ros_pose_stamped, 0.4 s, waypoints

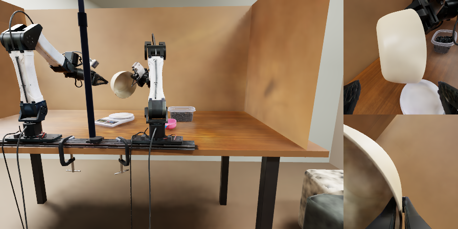R 516 -38 262, 50 86 9, 61 -42 67, 4. L 403 108 244, 60 -76 -25, -80 -57 -19, 96. Camera -767 -351 290, 98 6 -20, 6 -100 0
right_pose: {position: {x: 0.5155, y: -0.0376, z: 0.2620}, orientation: {x: -0.421, y: -0.525, z: -0.731, w: 0.114}}
right_gripper: {position: 0.0042}
left_pose: {position: {x: 0.4026, y: 0.1081, z: 0.2438}, orientation: {x: 0.675, y: -0.413, z: 0.573, w: 0.214}}
left_gripper: {position: 0.0956}

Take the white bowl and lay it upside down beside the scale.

right_pose: {position: {x: 0.5155, y: -0.0376, z: 0.2619}, orientation: {x: -0.421, y: -0.525, z: -0.731, w: 0.114}}
right_gripper: {position: 0.0000}
left_pose: {position: {x: 0.4401, y: 0.0552, z: 0.2303}, orientation: {x: 0.676, y: -0.408, z: 0.568, w: 0.232}}
left_gripper: {position: 0.0962}
